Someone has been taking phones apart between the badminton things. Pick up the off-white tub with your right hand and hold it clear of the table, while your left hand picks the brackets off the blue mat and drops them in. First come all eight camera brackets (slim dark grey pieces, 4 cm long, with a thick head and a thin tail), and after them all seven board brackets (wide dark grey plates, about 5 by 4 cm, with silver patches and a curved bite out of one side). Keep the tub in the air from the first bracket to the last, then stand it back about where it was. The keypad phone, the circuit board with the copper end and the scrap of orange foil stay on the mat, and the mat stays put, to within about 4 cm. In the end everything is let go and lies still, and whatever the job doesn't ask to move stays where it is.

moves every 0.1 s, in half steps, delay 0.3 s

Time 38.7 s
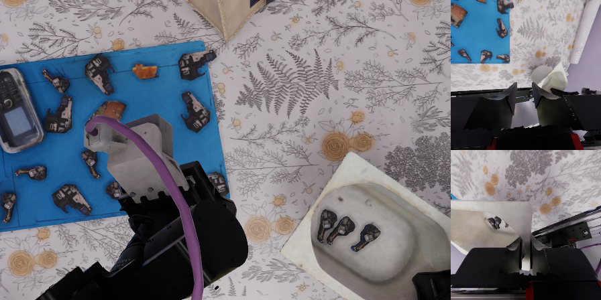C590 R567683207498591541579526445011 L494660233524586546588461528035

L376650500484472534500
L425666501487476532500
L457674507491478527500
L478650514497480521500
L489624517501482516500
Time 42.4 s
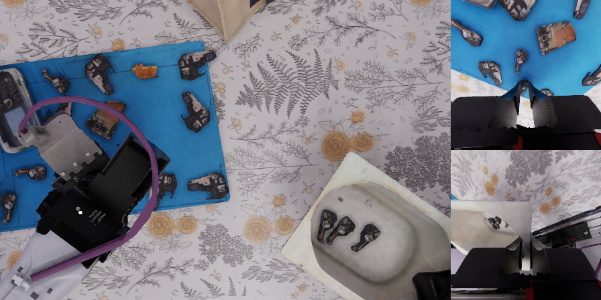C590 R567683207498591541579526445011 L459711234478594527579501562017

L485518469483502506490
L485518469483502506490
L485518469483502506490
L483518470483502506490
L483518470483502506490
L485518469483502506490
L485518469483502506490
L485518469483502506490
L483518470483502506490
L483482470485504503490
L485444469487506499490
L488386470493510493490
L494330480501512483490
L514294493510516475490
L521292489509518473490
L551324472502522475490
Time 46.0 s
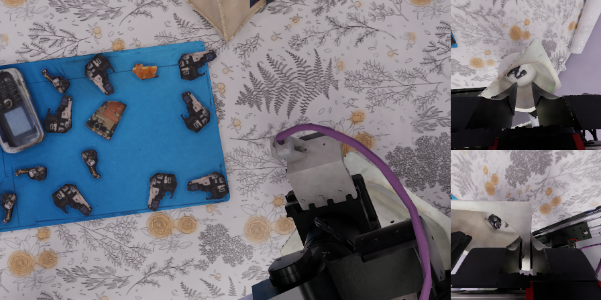C590 R567683207498591541579526445011 L539672225528589535589462526033

L328432555513498498500
L332466554512502504500
L338492548509506511500
L340498547509508513500
L340492547509510513500
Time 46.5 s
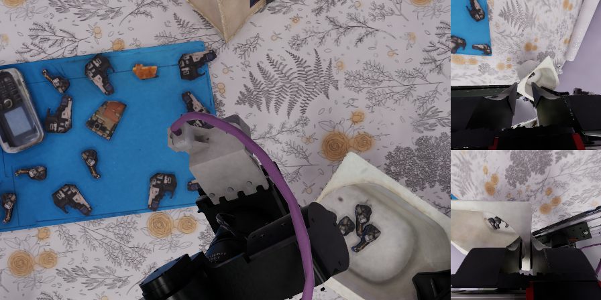C590 R567683207498591541579526445011 L513660232526588541587460530033

L340492544510512512505
L339500543509512513505
L349532539505512516500
L362560537505514518500
L395602530503514519500
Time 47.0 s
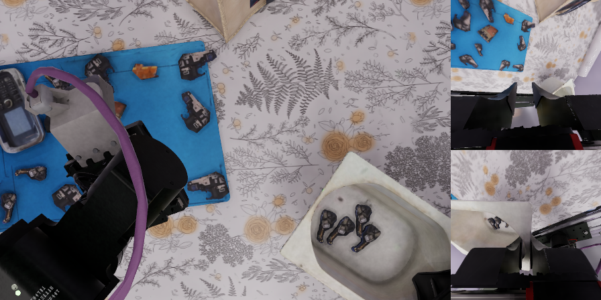C590 R567683207498591541579526445011 L475663243511589544590472534037

L423628529501516521500
L463642527504514517500
L483646533505512516500
L500628536508508512500
L505606537509506511500
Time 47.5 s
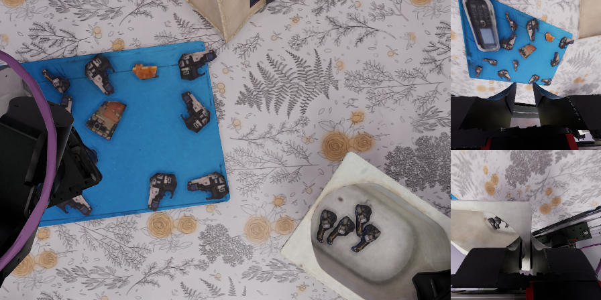C590 R567683207498591541579526445011 L452682245498593538592487536037

L508554538512504504500
L510516534514506500500
L510496527513506498500
L506494517509506499500
L505496511506506498500
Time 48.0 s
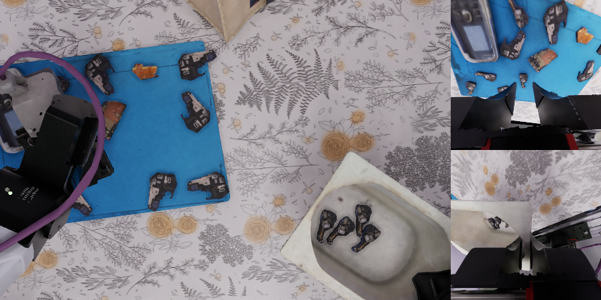C590 R567683207498591541579526445011 L450705246491593535594496534037

L504496507504506499500
L503498505504506499500
L503498505503506501500
L503498505503506501500
L505496504502506499500
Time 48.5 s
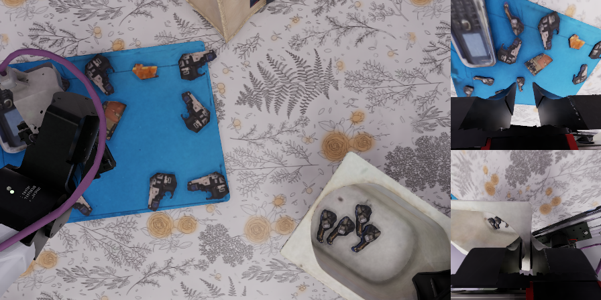C590 R567683207498591541579526445011 L450705248491592538594495534037

L505496504502506499500
L505496504502506499500
L505496504502506499500
L505496504502506499500
L505496504502506499500
L499512491493508504500
L493528478485512510500
L494538476482510509500
L493544474479508509500
L491542475481504508500
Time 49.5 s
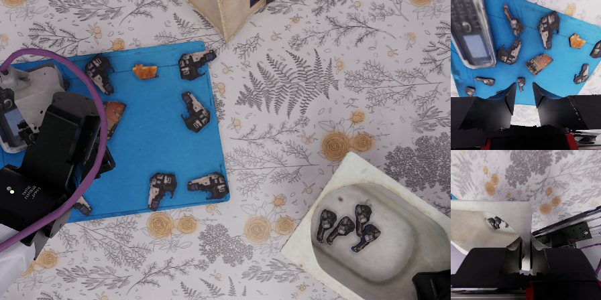C590 R567683207498591541579526445011 L450705248491592538595496532037

L491538475481502508500
L493528478486502504462
L494522480488500503462
L489520479487500506475
L484520475486500507484
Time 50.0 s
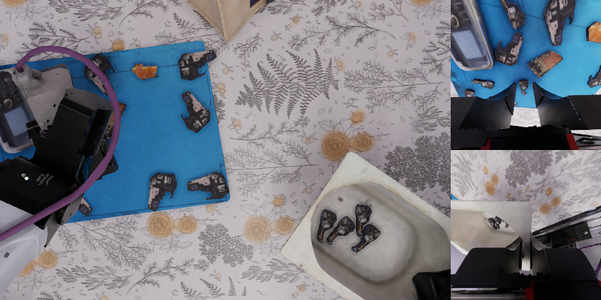C590 R567683207498591541579526445011 L450711247490594533596501529025

L484520475486500507484
L484520475486500507484
L484520475486500507490
L484520475486500507490
L485520477486500507490
L487520477487500506490
L487520477487500506490
L487520477487500506490
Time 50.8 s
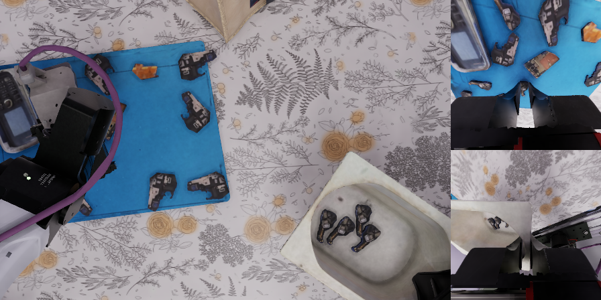C590 R567683207498591541579526445011 L451711247490594533596500528017

L487520477487500506490
L487520477487500506490
L487520477490500507490
L487520477489500505490
L487520477490500507490
L487520477490500507490
L487482477492504503490
L486446478496508501490
L486388478501514497490
L493332486508518490490
L516286506523520480490
L530272509527524475490
L561298487522530476490
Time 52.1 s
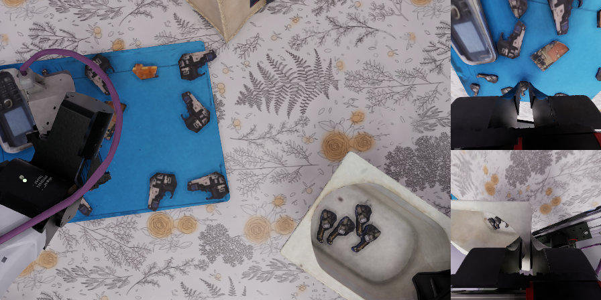C590 R567683207498591541579526445011 L448704242489595528597505523017

L587326469516536477490
L630368454512540478490
L657394448512542475490
L674428449511538476490
L683454455510532475490
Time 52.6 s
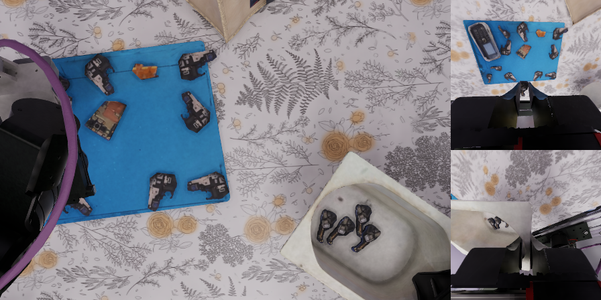C590 R567683207498591541579526445011 L460667244506590543599491504017

L688466463510528475490
L690464469512524471490
L698454478517522467490
L700446482519522464490
L705444481519522464490
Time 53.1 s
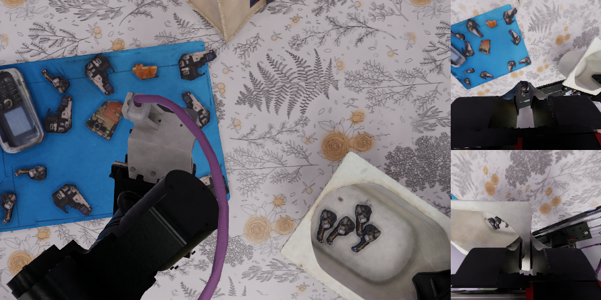C590 R567683207498591541579526445011 L492663232524589539596486474017

L704444479518524462490
L687474483513520472490
L668504483507518481490
L614532492503510493490
L567548497497504502490
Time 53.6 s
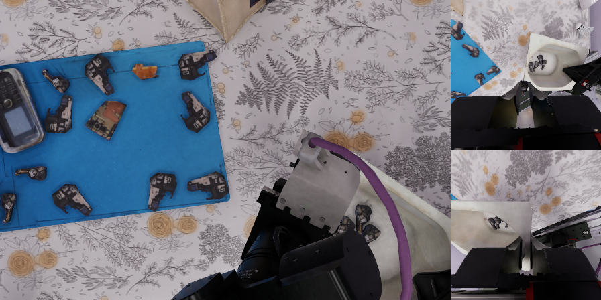C590 R567683207498591541579526445011 L528662225541583538586479454017

L524516501498500501517
L515472505502498492517
L498412508510506479516
L479374511517516472500
L424372519520530475500
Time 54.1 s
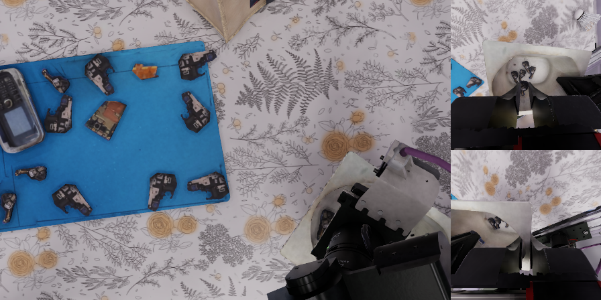C590 R567683207498591541579526445011 L541676223536587533585484450024

L375372524522542476500
L342400536521546481500
L322438542523548492500
R504500499 L323480539520550501500
L343498531518556502500
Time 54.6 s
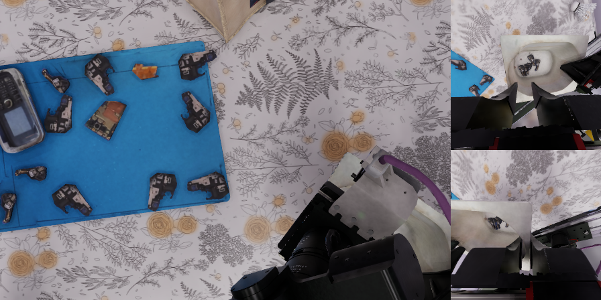C590 R566683207497591541579527445011 L528667224543585532577484439032

L350496526519560500500
L351490528522560497500
L346488527524560496500
L343492523523562499500
L342504522521564503505
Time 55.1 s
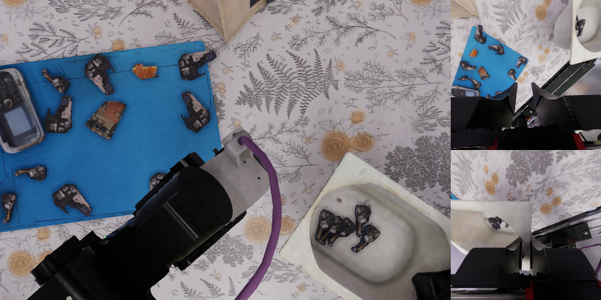C590 R566683207498591541579526445011 L488670232540588526563494423032

L343516519520566506505
L357548515517570508500
L371574510517576508500
L412612507513578508500
L446640509508576509500
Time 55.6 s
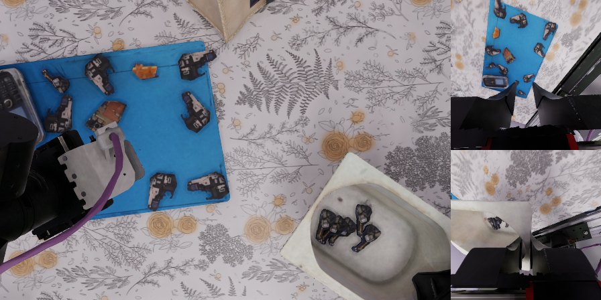C590 R566683207498591541579526445011 L452674240539589522542504409037

L484636513508564505500
L505612523513552501500
L510554534519532497500
L511514538523518495500
L510492534519508492500
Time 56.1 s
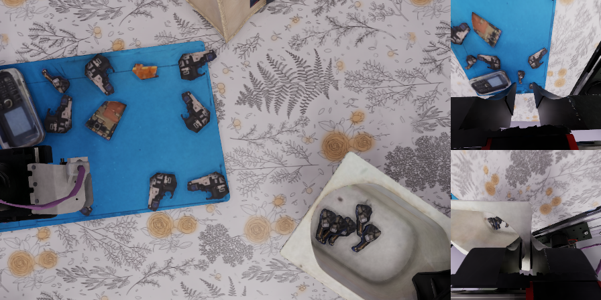C590 R566683207498591541579526445011 L433702236535594500502499400037

L510488522514504493500
L512490514510502493500
L511490510507500493500
L511490510507500493500
L510490508506500494500
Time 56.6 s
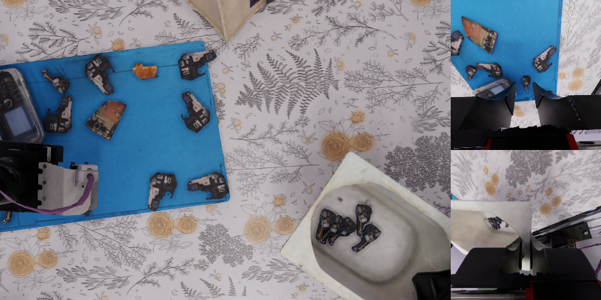C590 R566683207498591541579526445011 L433705240535594503494506400037

L510490508506500494500
L510490508506500494500
L510490508506498494500
L510490508506498494500
L510490508506498494500
L510490508506498494500
L510490508506498494500
L509490506506500494500
L508490505505500492500
L508490502503500493500
L508490502503500493500
L510490501503500493500
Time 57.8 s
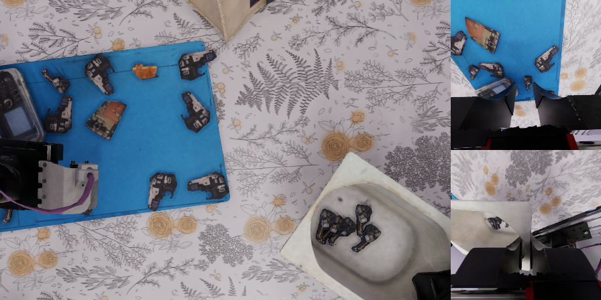C590 R566683207498591541579526445011 L433705241534594505494507400037

L500504493495500496500
L492518484488500496500
L494528480483500496500
L495536477479500497500
L499536477479500497500
L501534476481500496500
L501524480485500495462
L501518480488500496462
L502520482488500496475
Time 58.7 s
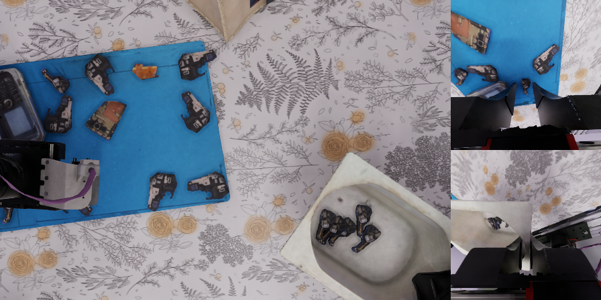C590 R566683207498591541579526445011 L433710239534594498494500400037

L501518483488500496484
L501518483488500496484
L502518482488500496484
L501518483488500496490
L501518483488500496490
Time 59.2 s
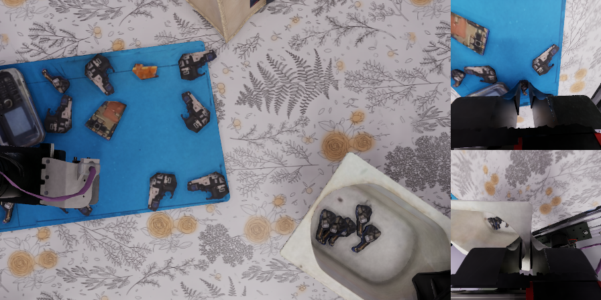C590 R566683207498591541579526445011 L433711239535594497494499400017

L501518483488500496490
L502518482488500496490
L501518483488500496490
L502518482488500496490
L501518483488500496490
L501518483488500496490
L502518482488500496490
L502482482490494495490
L502446482490486492490
L502388482491476489490
L503332491495468484490
L517294496501458480490
L530290483497454478490
L566316462486446475490
L597338451479442471490
L641374449475438469490
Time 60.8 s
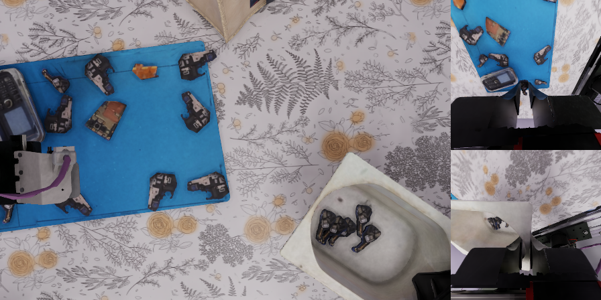C590 R566683207498591541579526445011 L433684242539592507509504400017

L665400450474434467490
L680432457475430469490
L684450471478426469490
L686460489484424472490
L687462502489422472490
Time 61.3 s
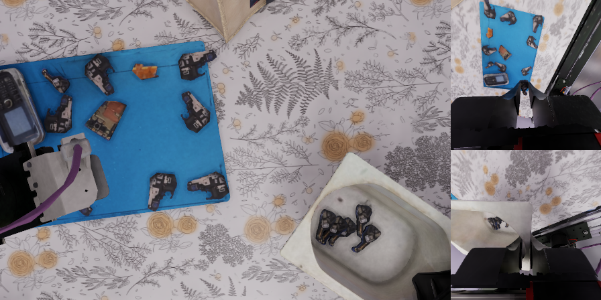C590 R566683207498591541579526445011 L453664235547588510533493406017

L690464513491420472490
L695466521493420471490
L699464523492420469490
L701460522495422467490
L701456522495422467490
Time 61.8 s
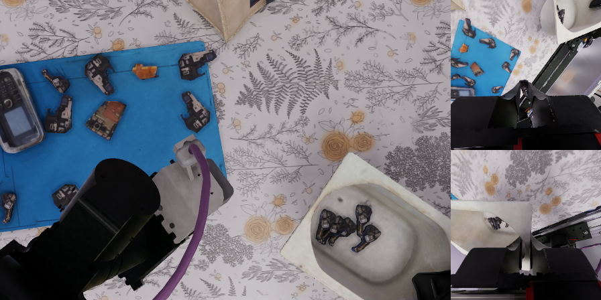C590 R566683207498591541579526445011 L491662225551585516562476425017

L698456519495424467490
L681486518494428476490
L658522516493434486490
L600554518493450500490
L552570521492464510490
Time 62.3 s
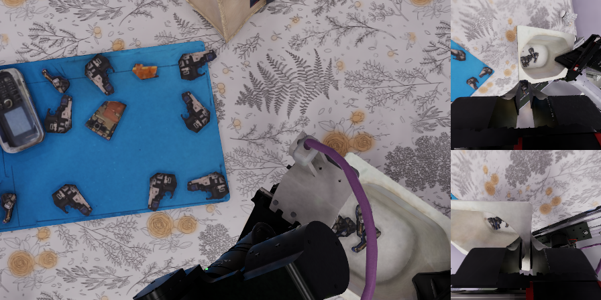C590 R566683207498591541579526445011 L525660223552581527580466450017

L513536520497476509517
L503492522501484502517
L491434530508478487516
L478400536513472480500
L428400559513460480500
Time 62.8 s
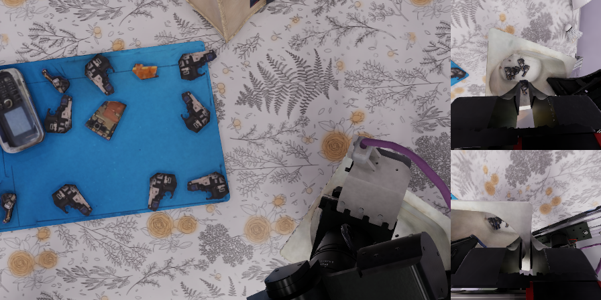C590 R566683207498591541579526445011 L541674221541586531590468469024

L382394579513450480500
L344418597512444485500
L337444609510442489500
L342478605507446496500
L349502601504450499500
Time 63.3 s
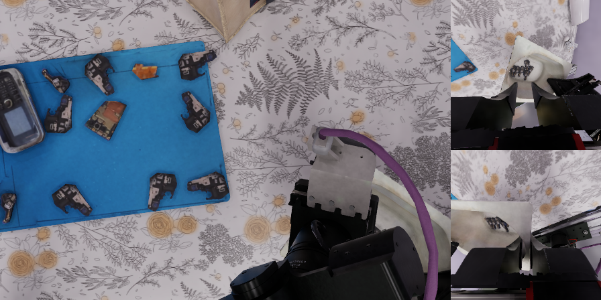C590 R566683207498591541579526445011 L531666227538585537592466483032

L349510598503452501500
L345504596506454501500
L345494596507454500500
L344492594509456499500
L345496592508460502500
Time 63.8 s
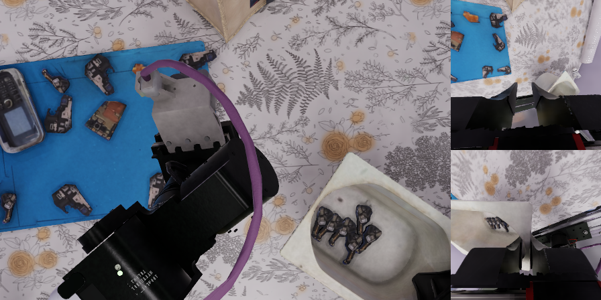C590 R566683207498591541579526445011 L498667244522587545594469514032

L344502590508462505500
L347512588504462507500
L349520587503462508500
L362554581496458512500
L373588576490456514500
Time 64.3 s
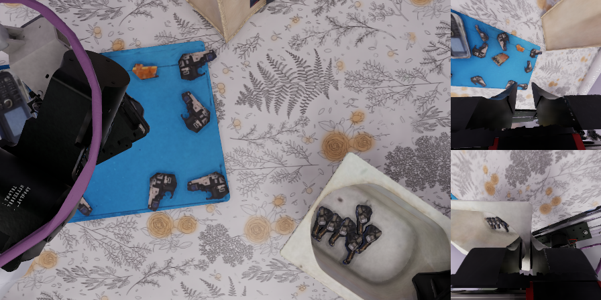C590 R566683207498591541579526445011 L467671261504588547586473544032

L406626561485454517505
L431648548484452520505
L459638532488456518500
L472620523492462517500
L480566520500472512500
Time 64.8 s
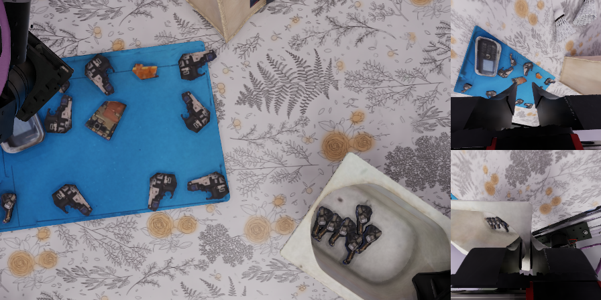C590 R566683207498591541579526445011 L443685273487592537572483567035

L485524521508480509500
L489500519512488507500
L489496517510492508500
L489496512507494507500
L489496509507494507500
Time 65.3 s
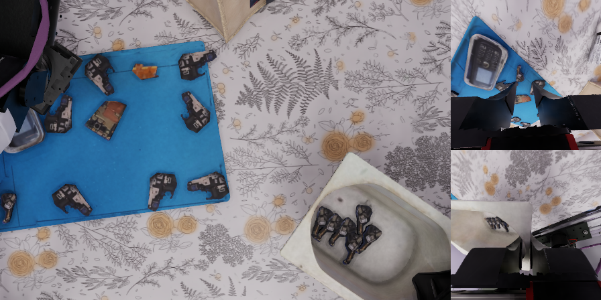C590 R566683207498591541579526445011 L439704275477594526561494579037

L491496508506494506500
L491496508506494506500
L491496508504494507500
L491496508504494507500
L491496508504496507500
L491496508504496507500
L491496508504496507500
L491496508504496507500
L491496508504496507500
L491496508504496507500
L494496506505496504500
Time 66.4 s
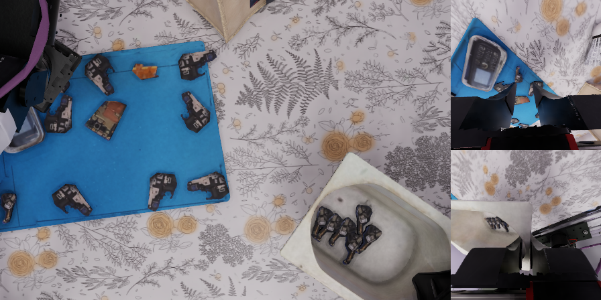C590 R566683207498591541579526445011 L439704275476593526560493580037

L497496507
L499498506
L501498504
L501498504
hold
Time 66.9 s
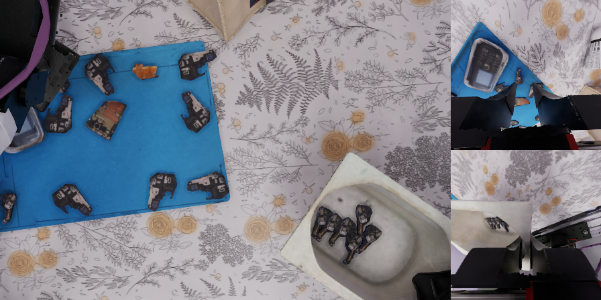C590 R566683207498591541579526445011 L438704276473592527559493581037

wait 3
L498518487491500501500
L499540469478502500500
L497550466475502502500
L496556464475502502500
L499548469477502501500
L499540472481502500500
L499528477486502500462
L500524478486502500462
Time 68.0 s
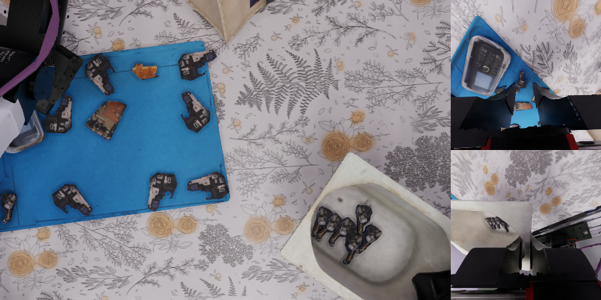C590 R566683207498591541579526445011 L437710274471594520559500581037

L498524475486502500475
L497522473486502500484
L498522475486502500484
L497522473486502500484
L497524473484502501490
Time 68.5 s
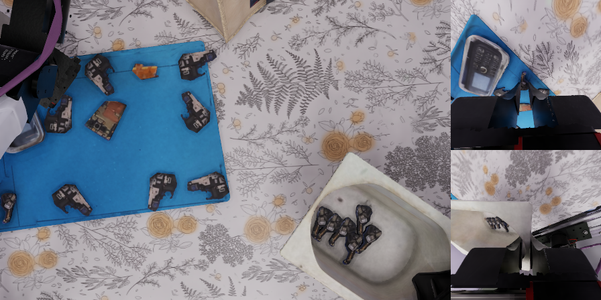C590 R566683207498591541579526445011 L438711274472594521559499581016

L497522473484502501490
L497522473484502501490
L498522475486502500490
L498522475486502500490
L498522475486502500490
L498522475486502500490
L498522475486502500490
L498522475486502500490
L496522476486502500490
L497522478486500500490
L497522478486502500490
L499522477486502500490
L498522475487500499490
L497522478487500499490
L497484478491504497490
L499446477493508493490
L500388478500514488490
L501330480506520484490
L514276493521522477490
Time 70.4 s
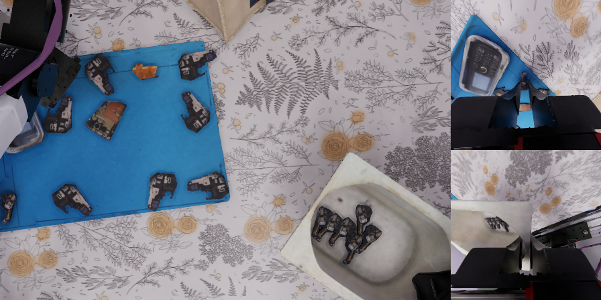C590 R566683207498591541579526445011 L438711274472594520559500581016

L525244505533524474490
L557262482532528472490
L588296455525532472490
L625352424517534472490
L657386412515536471490
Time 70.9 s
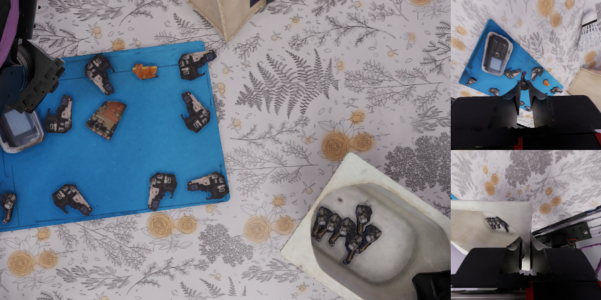C590 R566683207498591541579526445011 L441681272484595527567490574016

L671416407515532471490
L673430411518526469490
L671440417518520469490
L669448419517518467490
L672448426520516465490
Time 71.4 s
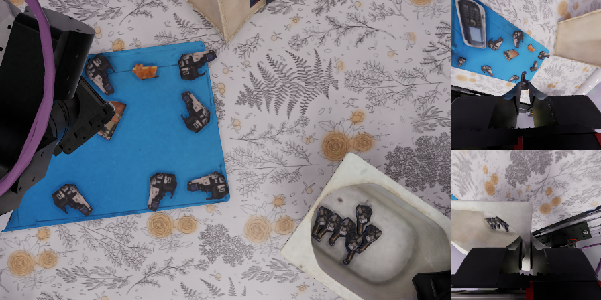C590 R566683207498591541579526445011 L465666258500595532580481557016

L675448431519514464490
L677448435518514462490
L680448440518514462490
L686448448520514461490
L689446449520514461490
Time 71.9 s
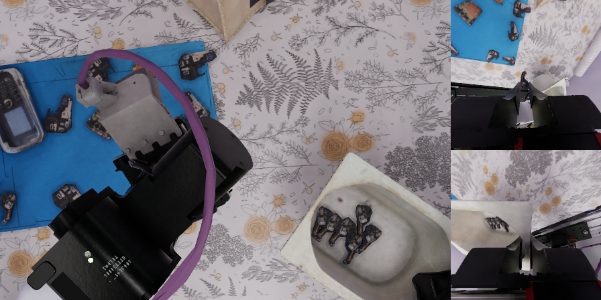C590 R566683207498591541579526445011 L497664238516593533587471540016

L675470453515512469490
L659496458510510479490
L608526479505502492490
L564542499500498500490
L525512512502494499518
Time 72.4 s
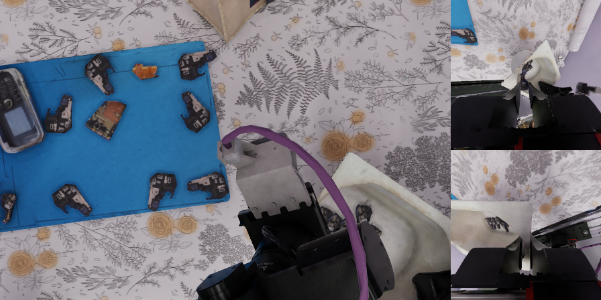C590 R566683207498591541579526445011 L530665223531589533588460526016

L512470518506494491518
L491410520514496481516
L472372523521500474500
L413364528524504478500
L362356533527508480500
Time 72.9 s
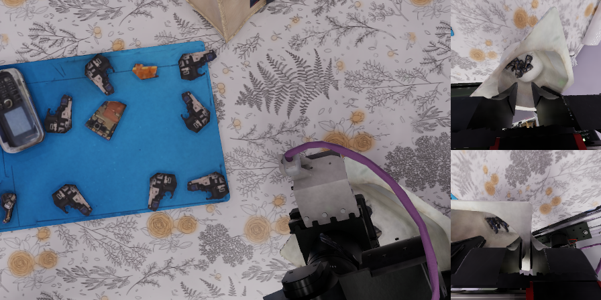C590 R566683207498591541579526445011 L539677218526592529591467524033

L324378541529510486500
L307412540527512497500
L306452536523514506500
L317470534523518509500
L320474531523520509500
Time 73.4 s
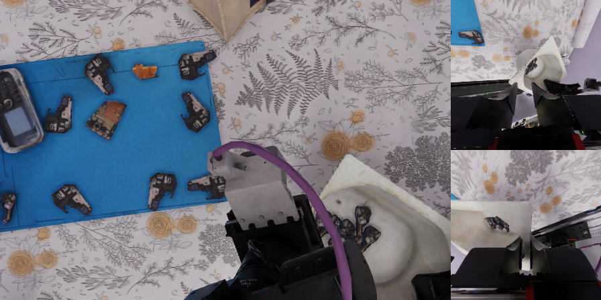C590 R566683207498591540580526445011 L518664221529589535590462521033

L321470529524522508500
L319468527524524508500
L317472524523526509500
L316482522520528513505
L315492520521530517505
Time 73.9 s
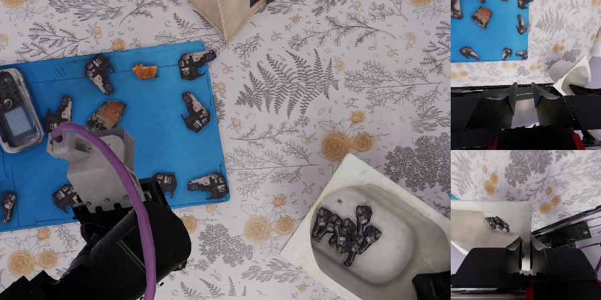C590 R566683207498591540579526445011 L479663228520589540595472517033

L325518516519534521500
L335540517520538523500
L366580518518542524500
L393606529520542523500
L437630536522542524500
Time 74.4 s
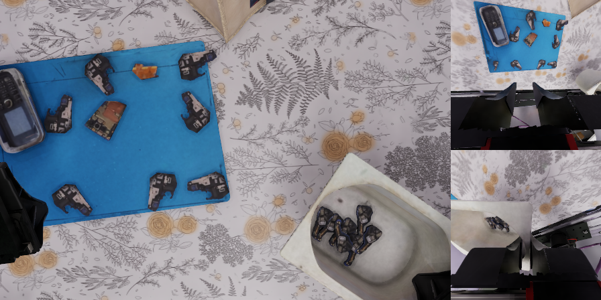C590 R567683207498591541579526445011 L439666231510590543597483514037

L463640546526538521500
L484618556529532519500
L489594564531522515500
L492538572534514511500
L495500570536510508500
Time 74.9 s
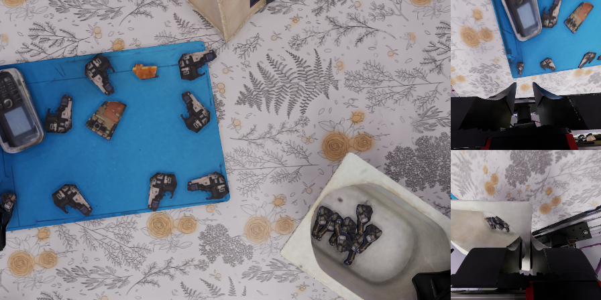C590 R566683207498591541579526445011 L421695226505594533600495498037

L495476563534508504500
L498474552528506503500
L499476539523506502500
L500478533520504501500
L501478531520504501500
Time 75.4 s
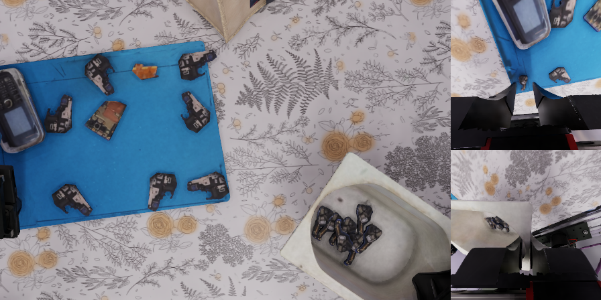C590 R566683207498591541579526445011 L420706230503593538600500492037

L501478531519504500500
L501478531519504500500
L501478531519504500500
L500478529517504501500
L500478529517504501500
L500480526517504501500
L500480526517502501500
L501480523516502502500
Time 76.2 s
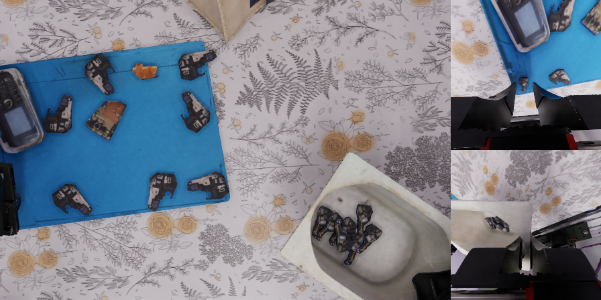C590 R566683207498591541579526445011 L420706231503592539600500491037

L500482522514502500500
L501482521514502500500
L501482521514502500500
L501482521514502500500
L501484521514502500500
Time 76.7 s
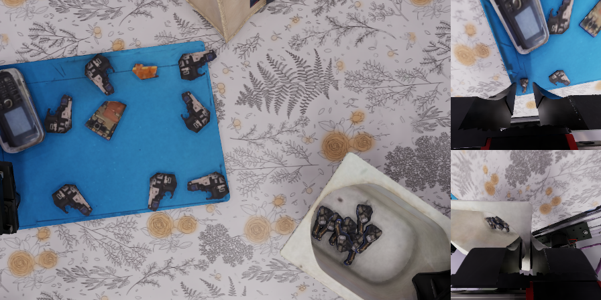C590 R566683207498591541579526445011 L420706232503591541600501491037

L501484521514502500500
L502484518512502500500
L502484518512502500500
L502482518512502500500
L502482518512502500500
L502484518512502500500
L499496510506504501500
L497510502498506504500
L496518498492506503500
L498526494488506503500
L498526494488504500500
L499524496490502499500
